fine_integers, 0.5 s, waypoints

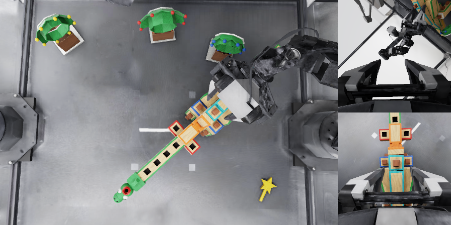R 59 -133 156, -37 40 -84, 73 68 0, 55. L 181 43 409, -51 -79 -34, 68 -13 -72, 52. Camera -7 -11 712, 9 -1 -100, 2 -100 1
5883,-13288,15561,-10380,-23879,-3091,5491,18106,4322,40896,14983,20295,-17590,5177

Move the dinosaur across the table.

5414,-12940,14593,-10356,-23808,-3189,5580,18182,4275,40827,14958,20260,-17637,5186
